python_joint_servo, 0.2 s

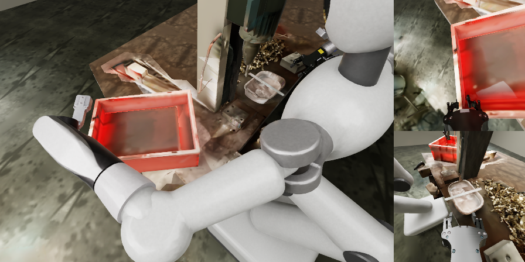R joints -74 63 58 -91 46 -15 76, 255 -426 120, 36 74 -57, 91 -42 4, 61. L joints -69 67 66 -62 -16 37 -63, 517 518 113, 36 -9 -93, -64 -75 -17, 26. Camera -19 520 788, 42 -42 -81, -70 -71 0
right.servo_j([-1.285, 1.094, 1.020, -1.583, 0.804, -0.269, 1.328])
right.gripper.move(0.061)
left.servo_j([-1.201, 1.166, 1.159, -1.076, -0.283, 0.641, -1.104])
left.gripper.move(0.026)

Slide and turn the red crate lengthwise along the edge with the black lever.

right.gripper.move(0.062)
left.servo_j([-1.155, 1.240, 1.149, -1.180, -0.338, 0.724, -1.080])
left.gripper.move(0.023)
